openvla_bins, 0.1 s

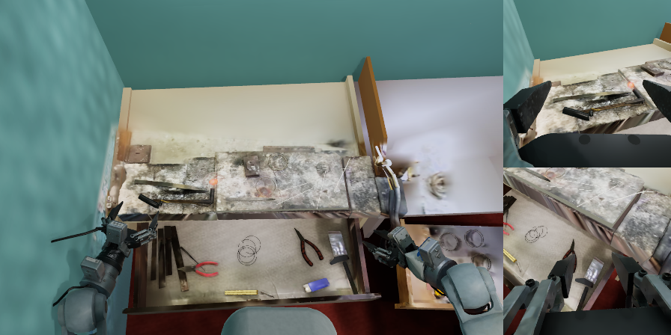R 331 195 1146, -46 -21 86, 77 -58 27, 46. L -295 104 1099, 26 -72 64, 96 24 -12, 101. Camera 1190, -1 -45 -89

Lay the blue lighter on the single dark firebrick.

125 134 132 127 124 115 116 128 128 128 128 128 128 255
